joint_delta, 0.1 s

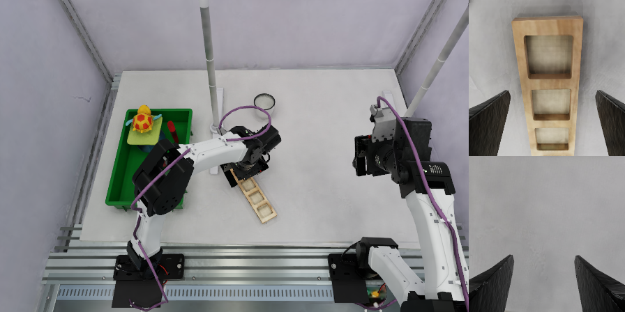R joints -3 50 53 -49 -10 -9, 237 -293 199, 70 13 -71, 18 -98 0, 54. L joints -50 116 84 -53 -20 -77, 275 28 33, 31 16 -94, 48 -87 1, 77. Camera -171 20 941, 50 4 -87, 1 -100 -4

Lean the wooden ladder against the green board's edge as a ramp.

R500500500500500500501 L499501470532503499499
